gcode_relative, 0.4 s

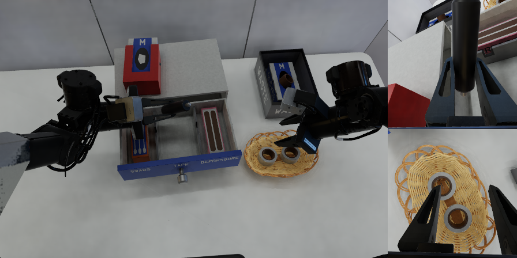R 333 -225 107, 25 54 -80, 91 -42 0, 53. L 371 28 167, 22 -95 -22, -87 -9 -48, 24. Camera 43 -8 686, 47 -2 -88, -5 -100 0

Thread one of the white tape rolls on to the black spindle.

T1 G91 G1 X-11.3 Y4.2 Z-0.8 A0.0 B0.1 C2.2 S54.5
T2 G91 G1 X0.0 Y0.0 Z0.0 A0.0 B0.0 C0.0 S12.0
